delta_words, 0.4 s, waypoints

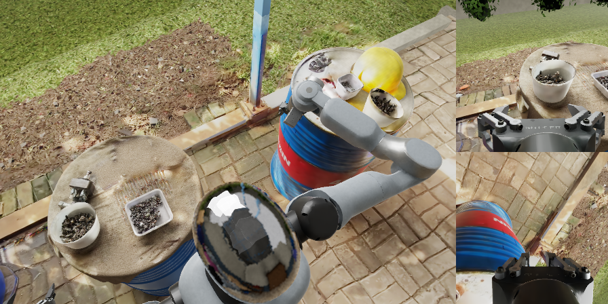R 227 996 742, -9 91 41, -85 -28 44, 27. L -543 924 93, -20 59 78, 97 1 25, 102. Camera 1117, 0 87 50, 100 0 0

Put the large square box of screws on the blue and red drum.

R left 139 up 5 near 95 ccw 18 tipleft 3 open 1
